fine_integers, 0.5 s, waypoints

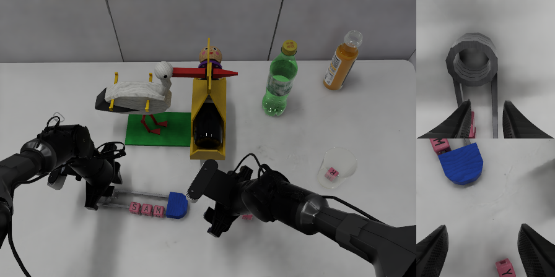R 256 -30 103, 24 34 -91, 88 -48 5, 59. L 305 198 48, -3 -18 -98, 98 -18 0, 27. Camera -1 -13 879, 46 0 -89, 0 -100 0
25577,-3001,10256,-24899,-15019,-5800,5946,30509,19765,4841,23159,19338,-2105,2678

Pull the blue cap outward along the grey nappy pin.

26031,4969,5035,-22376,-18463,-3928,7016,30706,19641,4842,23243,19270,-2006,2634
